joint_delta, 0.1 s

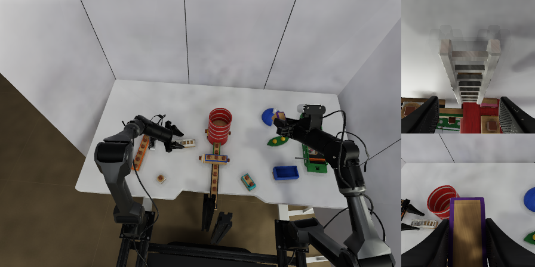R joints 12 59 -71 19 51 -1, 284 -186 341, 72 45 -54, 32 -89 -32, 31. L joints 2 105 -59 -56 56 -59, 343 169 43, 11 -69 -72, 99 16 0, 55. Camera -149 49 993, 49 3 -87, 7 -100 1

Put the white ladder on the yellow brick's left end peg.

R497622442527548704469 L469527506461464524501
